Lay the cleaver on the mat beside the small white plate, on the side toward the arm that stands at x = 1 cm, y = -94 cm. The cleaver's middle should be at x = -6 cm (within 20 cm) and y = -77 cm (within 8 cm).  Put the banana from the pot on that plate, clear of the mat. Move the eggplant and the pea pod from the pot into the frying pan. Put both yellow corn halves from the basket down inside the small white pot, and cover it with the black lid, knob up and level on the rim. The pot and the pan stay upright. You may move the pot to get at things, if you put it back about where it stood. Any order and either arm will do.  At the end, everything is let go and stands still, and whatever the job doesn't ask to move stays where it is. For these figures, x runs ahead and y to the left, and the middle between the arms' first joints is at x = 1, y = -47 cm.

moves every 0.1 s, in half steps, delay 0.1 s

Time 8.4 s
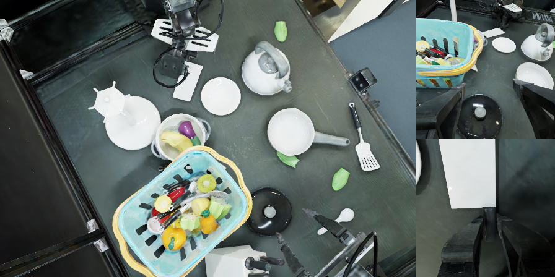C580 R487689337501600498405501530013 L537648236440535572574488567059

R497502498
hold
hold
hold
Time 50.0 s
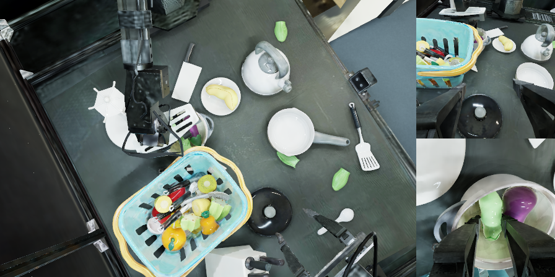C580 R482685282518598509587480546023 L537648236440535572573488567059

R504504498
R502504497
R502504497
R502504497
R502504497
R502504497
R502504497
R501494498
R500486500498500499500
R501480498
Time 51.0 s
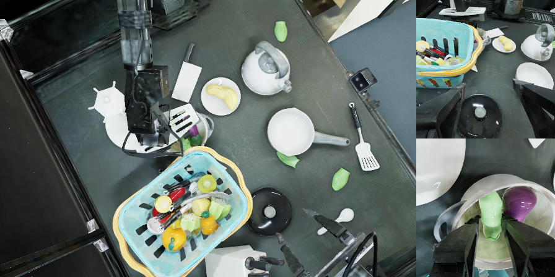C580 R482685282518598509587480546023 L537648236440535572573488567059

R502474497
R503474495
R503480495497498501500
R502482492
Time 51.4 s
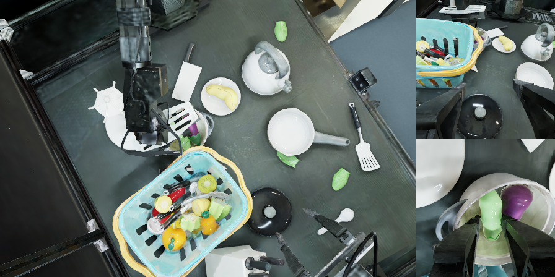C580 R481684283518598510587480545023 L537648236440535572573488567059

R505484491
R505484487
R505484487
R505484487
R504486489
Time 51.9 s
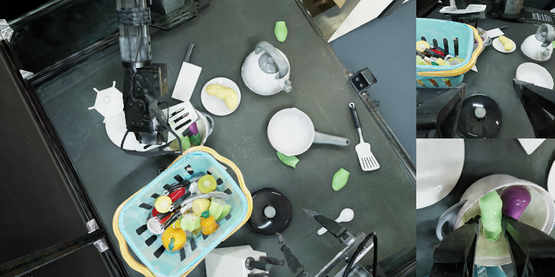C580 R481684284518598511587479546023 L537648236440535572573488567059

R502490492
R503494495
R504496498
hold
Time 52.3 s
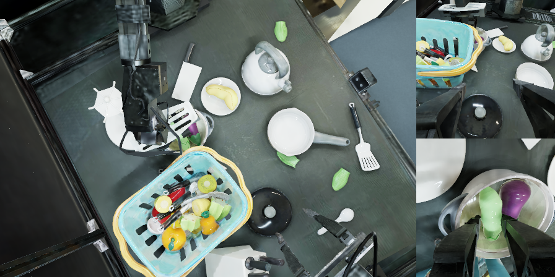C580 R481682283518598509587480546023 L537648236440535572573488567059

hold
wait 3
R504500505498504508500
R504496509495508516500
R508486514491506523500
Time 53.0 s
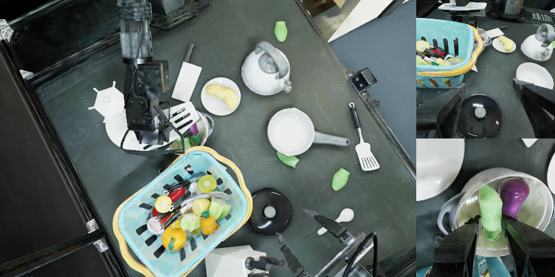C580 R482681282515599507588483544023 L537648236440535572573488567059

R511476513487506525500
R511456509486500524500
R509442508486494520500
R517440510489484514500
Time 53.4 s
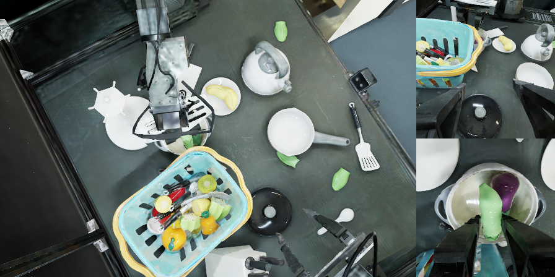C580 R484674283502600498591499542023 L537648236440535572573488567059

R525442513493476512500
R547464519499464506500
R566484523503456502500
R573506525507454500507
